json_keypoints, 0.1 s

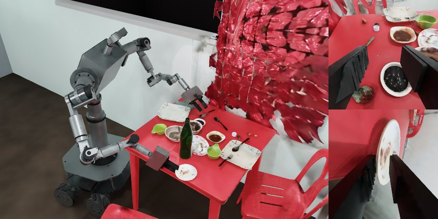R 551 -333 24, 89 7 -45, 45 5 89, 19. L 579 197 119, 77 -38 -52, -44 -90 0, 47. Camera 893 -1480 1259, -28 78 -56, 94 34 0
{"right": {"points": [443.5, -340.9, 77.7, 541.8, -333.7, 6.5, 559.2, -331.9, 41.4]}, "left": {"points": [487.5, 242.7, 181.2, 564.6, 167.0, 119.0, 594.4, 227.5, 119.0]}}

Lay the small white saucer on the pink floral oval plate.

{"right": {"points": [445.6, -339.6, 76.9, 543.9, -332.6, 5.8, 561.2, -331.0, 40.3]}, "left": {"points": [487.5, 242.7, 181.2, 564.4, 166.8, 119.0, 594.7, 228.0, 119.0]}}
